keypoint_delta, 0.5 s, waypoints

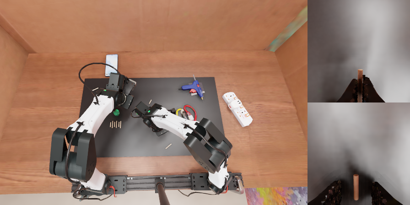R 50 835 190, 20 98 8, 46 -2 -89, 30. L -125 770 317, 17 92 35, 90 1 -44, 4. Camera 853, 1 93 36, 100 -1 0

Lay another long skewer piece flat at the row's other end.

R500500500498500504502500496 L421494397463498524467498505
